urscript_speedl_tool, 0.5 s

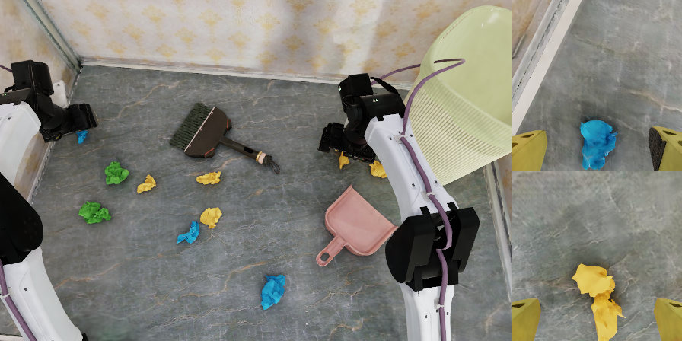R 217 734 355, 4 99 15, 96 1 -28, 73. L -459 731 428, -15 92 36, 93 1 37, 66. Camera 757, 0 92 39, 100 0 0

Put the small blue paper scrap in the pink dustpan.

speedl(in_tool([-0.005, 0.000, 0.033, 0.00, 0.00, 0.00]), a=5) # right
rq_move(57) # right
speedl(in_tool([-0.008, 0.001, 0.017, -0.01, 0.00, 0.00]), a=5) # left
rq_move(185) # left
